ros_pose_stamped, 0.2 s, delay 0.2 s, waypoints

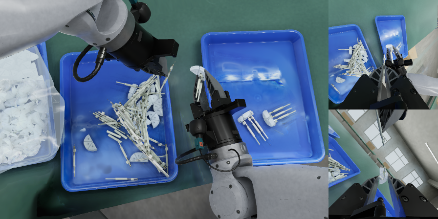R 459 -79 138, 98 20 9, 6 -64 76, 19. L 432 1 205, -8 -47 -88, -25 -84 47, 3. Camera 105 15 887, 36 -2 -93, -5 -100 0
right_pose: {position: {x: 0.4586, y: -0.0795, z: 0.1382}, orientation: {x: 0.580, y: 0.346, z: 0.696, w: 0.242}}
right_gripper: {position: 0.0194}
left_pose: {position: {x: 0.4319, y: 0.0011, z: 0.2047}, orientation: {x: 0.960, y: -0.132, z: -0.010, w: 0.245}}
left_gripper: {position: 0.0032}

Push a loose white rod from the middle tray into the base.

right_pose: {position: {x: 0.4585, y: -0.0796, z: 0.1378}, orientation: {x: 0.581, y: 0.346, z: 0.696, w: 0.242}}
right_gripper: {position: 0.0000}
left_pose: {position: {x: 0.4277, y: -0.0325, z: 0.1924}, orientation: {x: 0.970, y: -0.032, z: -0.019, w: 0.239}}
left_gripper: {position: 0.0000}
